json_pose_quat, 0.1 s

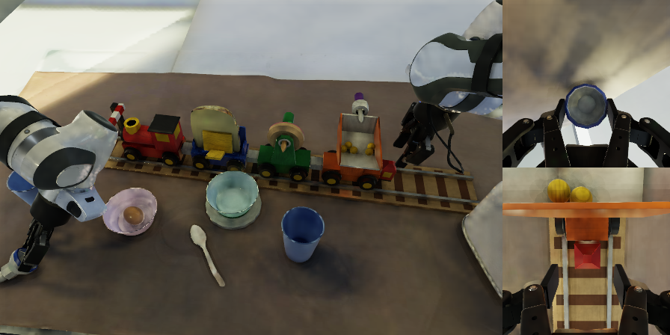R 553 -261 113, 1 20 -98, 100 -8 -1, 56. L 280 514 33, -53 52 -67, -83 -47 29, 56. Camera 9 2 705, 63 8 -77, 9 -100 -3
{"right": {"position": [0.553, -0.261, 0.113], "rotation": [0.071, -0.732, -0.674, -0.073], "gripper": 0.056}, "left": {"position": [0.280, 0.514, 0.033], "rotation": [0.075, -0.759, 0.510, 0.399], "gripper": 0.056}}

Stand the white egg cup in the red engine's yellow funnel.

{"left": {"position": [0.281, 0.513, 0.054], "rotation": [0.075, -0.759, 0.510, 0.397], "gripper": 0.015}}
